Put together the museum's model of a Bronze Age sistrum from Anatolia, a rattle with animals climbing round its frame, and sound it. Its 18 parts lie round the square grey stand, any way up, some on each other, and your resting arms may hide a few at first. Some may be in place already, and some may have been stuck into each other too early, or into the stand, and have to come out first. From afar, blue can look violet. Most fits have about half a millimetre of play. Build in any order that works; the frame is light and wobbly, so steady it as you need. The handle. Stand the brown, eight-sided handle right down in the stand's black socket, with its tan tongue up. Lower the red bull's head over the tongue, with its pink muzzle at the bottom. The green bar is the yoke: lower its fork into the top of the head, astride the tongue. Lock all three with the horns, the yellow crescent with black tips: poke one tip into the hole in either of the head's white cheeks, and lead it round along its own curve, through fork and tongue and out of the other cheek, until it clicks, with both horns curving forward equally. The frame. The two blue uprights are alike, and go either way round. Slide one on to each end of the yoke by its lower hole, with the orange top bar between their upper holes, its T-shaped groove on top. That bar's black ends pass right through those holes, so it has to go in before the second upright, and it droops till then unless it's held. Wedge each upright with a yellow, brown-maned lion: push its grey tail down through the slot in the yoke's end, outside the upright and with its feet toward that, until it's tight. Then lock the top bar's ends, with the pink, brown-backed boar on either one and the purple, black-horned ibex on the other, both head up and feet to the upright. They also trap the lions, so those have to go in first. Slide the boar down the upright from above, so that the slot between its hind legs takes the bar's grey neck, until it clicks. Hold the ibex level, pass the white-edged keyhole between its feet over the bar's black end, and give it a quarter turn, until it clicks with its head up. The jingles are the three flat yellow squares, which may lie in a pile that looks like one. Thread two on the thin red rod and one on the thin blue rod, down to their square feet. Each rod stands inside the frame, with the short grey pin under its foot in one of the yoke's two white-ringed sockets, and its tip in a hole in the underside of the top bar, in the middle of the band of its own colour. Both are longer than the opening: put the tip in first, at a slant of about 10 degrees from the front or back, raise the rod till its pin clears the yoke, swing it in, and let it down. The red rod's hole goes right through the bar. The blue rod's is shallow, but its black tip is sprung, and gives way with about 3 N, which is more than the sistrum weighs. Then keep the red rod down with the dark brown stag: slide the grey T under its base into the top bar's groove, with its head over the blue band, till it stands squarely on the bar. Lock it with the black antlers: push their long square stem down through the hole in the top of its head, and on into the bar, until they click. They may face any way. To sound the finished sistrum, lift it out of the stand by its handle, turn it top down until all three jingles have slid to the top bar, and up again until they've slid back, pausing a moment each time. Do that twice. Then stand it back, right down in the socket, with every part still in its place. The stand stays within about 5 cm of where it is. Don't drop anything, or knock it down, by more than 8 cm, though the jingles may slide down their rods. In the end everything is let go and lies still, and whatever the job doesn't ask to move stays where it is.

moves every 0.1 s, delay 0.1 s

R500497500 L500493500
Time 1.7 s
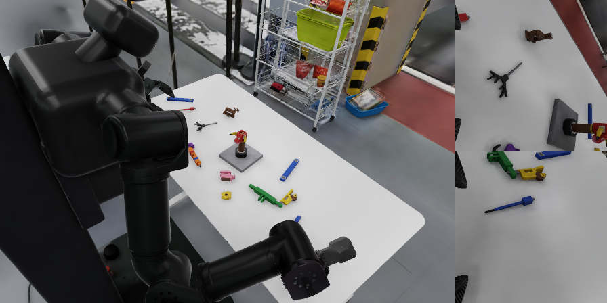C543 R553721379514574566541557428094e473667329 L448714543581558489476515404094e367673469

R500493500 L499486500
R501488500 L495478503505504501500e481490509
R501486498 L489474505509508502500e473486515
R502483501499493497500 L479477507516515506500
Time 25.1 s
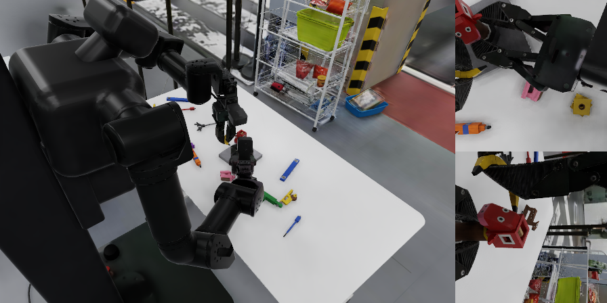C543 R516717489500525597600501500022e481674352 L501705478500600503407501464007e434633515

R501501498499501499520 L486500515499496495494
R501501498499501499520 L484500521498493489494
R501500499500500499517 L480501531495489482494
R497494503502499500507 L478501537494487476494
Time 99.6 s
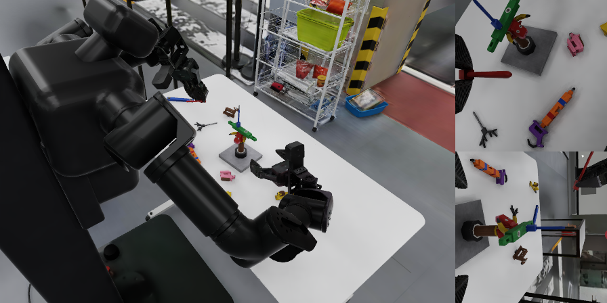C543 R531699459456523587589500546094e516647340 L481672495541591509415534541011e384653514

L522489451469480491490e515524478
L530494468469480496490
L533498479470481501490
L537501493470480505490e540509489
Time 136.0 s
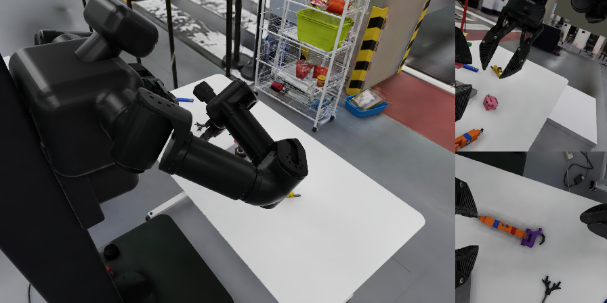C543 R483701473466583545572492569035e526642369 L458685492570533436452587492025e362666485

R488553490508522513500
R494538493505516509500
R497527493502510505500e476515478
R501509500502505502500e487508490
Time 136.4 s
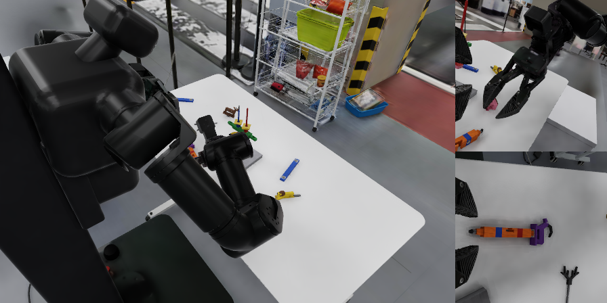C543 R478720470469572562589499546035e511657350 L458685492570533436452587492025e362666485

R500504499
R503499502
hold
hold
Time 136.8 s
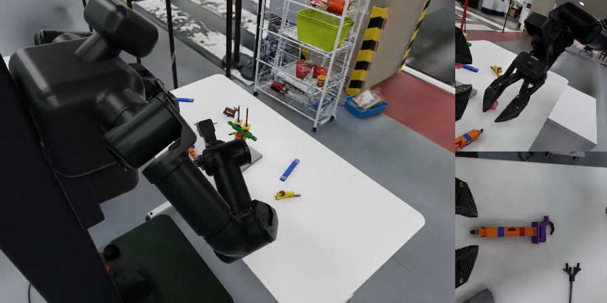C543 R478722470469571564590499544035e508659349 L458685492570533436452587492025e362666485

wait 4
R498505505
R495510509
R491516513
R491520516
R492517513
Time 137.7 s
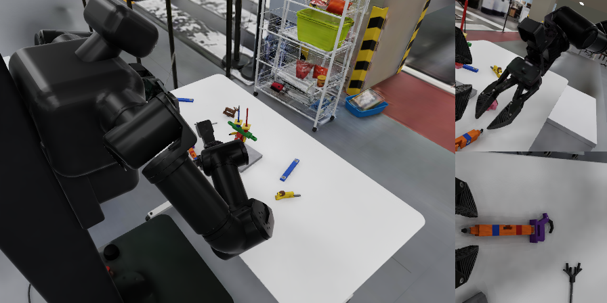C543 R476727475469570564590499544035e506662353 L458685492570533436452587492025e362666485

R494512509
R497508507
R497506505
R498504502
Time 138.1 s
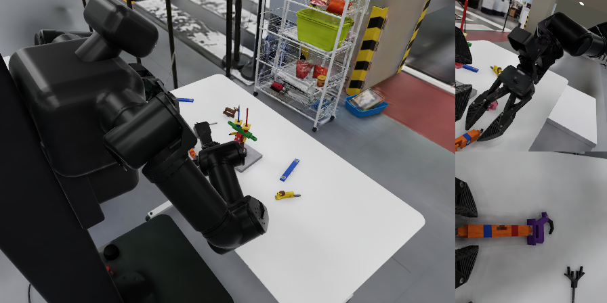C543 R474731478469570564590500543035e505664357 L458685492570533436452587492025e362666485

hold
R500500500500500500465
R500500500500500500465
R500500500500500500476
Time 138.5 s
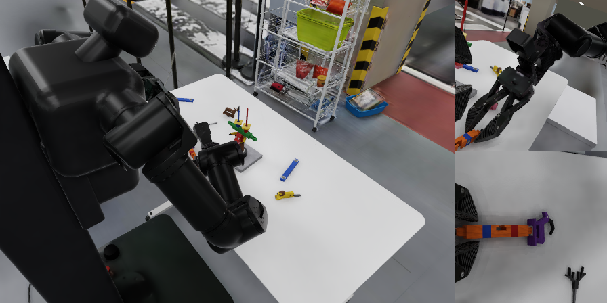C543 R474731479469571564590500543020e505664357 L458685492570533436452587492025e362666485

R500500500500500500485
R500500500500500500485
R500500500500500500485
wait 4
R501495497
R503491494
R505480494500499501490
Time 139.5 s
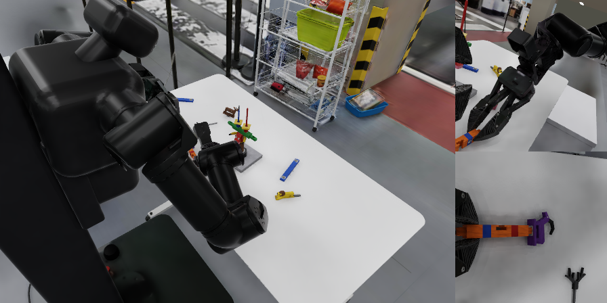C543 R474730478469571564590500544016e505663357 L458685492570533436452587492025e362666485

R505471495500498502490
R512463492501493507490
R517462486502488513490
R531465480502486518490
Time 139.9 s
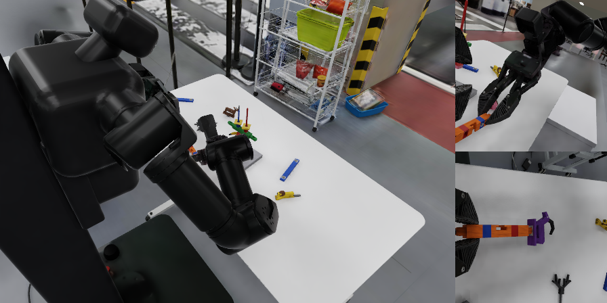C543 R475718474457567561585508552016e510659354 L458685492570533436452587492025e362666485

R534468475501482522490
R536473477500484520490 L506503495
R532476480500486518490 L512506489
R521483487500490513490 L516505486
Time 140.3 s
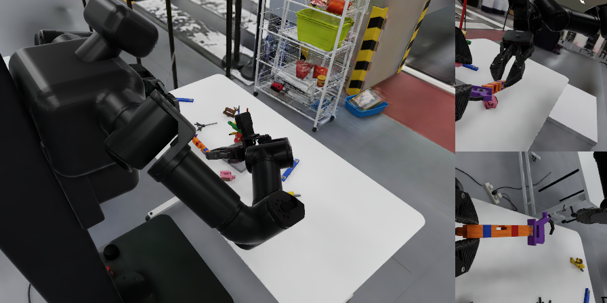C543 R486705463425547546563530572016e518651353 L459686491569533436451587492025e362667484

R515490494500495507490e500503511 L517504487
R505494498501497503490e498504505 L511502493
R502498500 L504499498
hold
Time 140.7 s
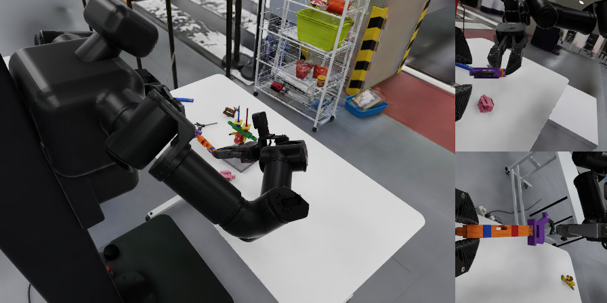C543 R491701461417540540554535576016e519651356 L464688486569533436451587492025e366670480

hold
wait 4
L506502496500500499500
L511504491500500498500
L516507485
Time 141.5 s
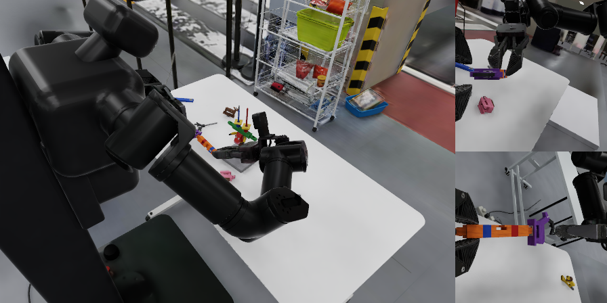C543 R491701460417540540554535576016e519651356 L465688485570532436452588492025e367671479

L519509482499500498500
L516507485
L511505489
L507503493e501500501
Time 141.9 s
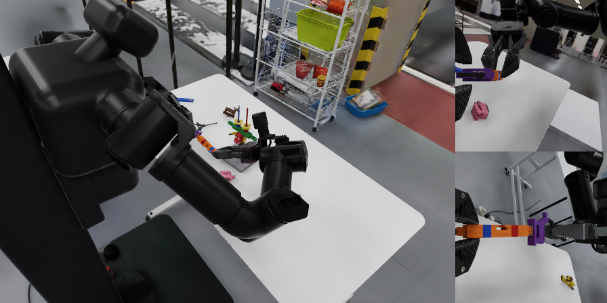C543 R491701460417539540554535576016e519651356 L472691479571531436454588492025e373674475

L506503494e498499503
L502503497
L500502498
L499501499501501501476
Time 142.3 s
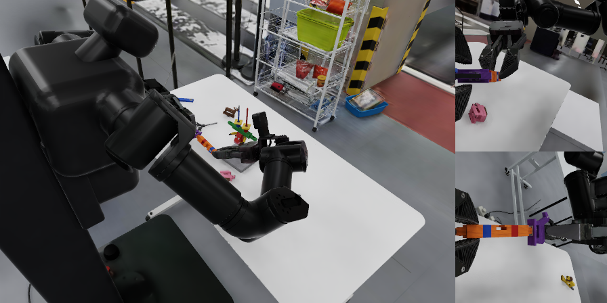C543 R491701460417539540554535576016e519651356 L474692478571530436455589491025e373674475

L499501499501501501476
L500501499500500500484
L500501499500500500494
L500500499500500500494
